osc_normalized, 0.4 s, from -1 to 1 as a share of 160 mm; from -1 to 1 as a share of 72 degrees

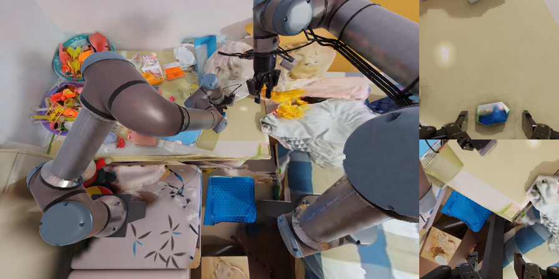R 438 -201 378, -52 -18 -84, 49 -86 -12, 50. L 548 -80 33, -2 -28 -96, -95 31 -7, 72. Camera 73 16 942, 32 -1 -95, 0 -100 1

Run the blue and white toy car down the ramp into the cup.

[0.000, 0.000, 0.000, 0.000, 0.000, 0.000, -0.14, 0.003, -0.014, -0.042, 0.001, 0.001, -0.011, 0.27]
